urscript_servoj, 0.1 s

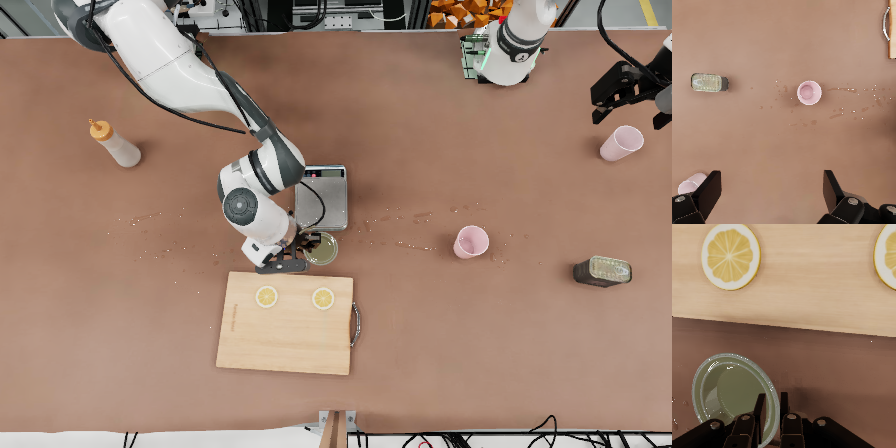R joints 30 47 6 -89 15 143 21, 579 -75 37, -1 26 -97, 2 -97 -26, 13. L joints 3 -4 -13 -86 0 84 -2, 521 443 537, 3 0 -100, -14 -99 0, 84. Camera 853 25 1063, -32 -2 -95, 0 100 -2
servoj([0.5179, 0.8188, 0.0988, -1.5568, 0.2696, 2.4888, 0.3638]) # right
rq_move(215) # right
servoj([0.0491, -0.0656, -0.2217, -1.5054, -0.0021, 1.4600, -0.0403]) # left
rq_move(2) # left

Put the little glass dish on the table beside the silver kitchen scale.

servoj([0.5190, 0.8587, 0.1008, -1.5395, 0.2705, 2.5139, 0.3570]) # right
rq_move(255) # right
